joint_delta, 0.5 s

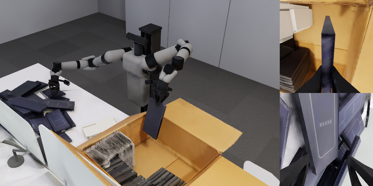R joints -4 56 23 -92 -26 -67 -48, 539 -349 88, 58 57 -58, 32 49 81, 58. L joints -43 128 -20 -102 34 -25 -80, 382 485 343, 27 -1 -96, -96 3 -27, 13. Torso joints 437. Base. Camera 1356 1270 1263, -60 -57 -56, -69 73 0

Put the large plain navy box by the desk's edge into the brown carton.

R500503499500499500500502 L539510464420438550586495 B500500500
